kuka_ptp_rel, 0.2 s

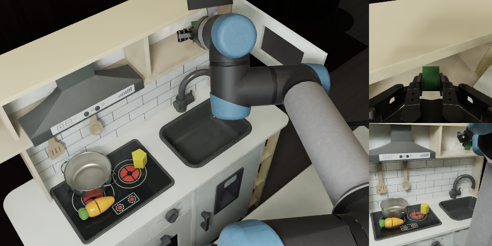R joints -214 -109 123 -158 -82 -5, 506 -138 311, 74 -34 -58, -42 -91 0, 24. Camera -91 380 914, 50 -40 -77, -62 -78 0

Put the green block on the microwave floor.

PTP_REL {A1 0.22, A2 1.50, A3 -0.11, A4 -1.40, A5 -0.18, A6 0.13}
GRIP(0.2)
